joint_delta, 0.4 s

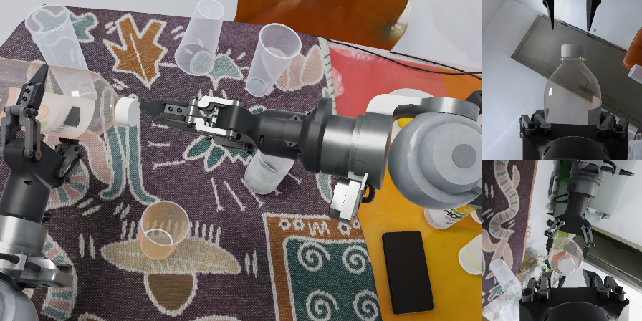R joints -10 43 -43 109 -54 12 -20, 492 101 322, 41 81 -42, -24 54 80, 51. L joints 71 -71 -24 -92 50 -15 -15, 562 206 264, 95 -26 17, 2 -48 -88, 81. Camera 153 202 845, 45 -30 -84, -14 -95 27

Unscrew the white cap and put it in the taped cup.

R500548490460487494497499 L500510511500492508493491
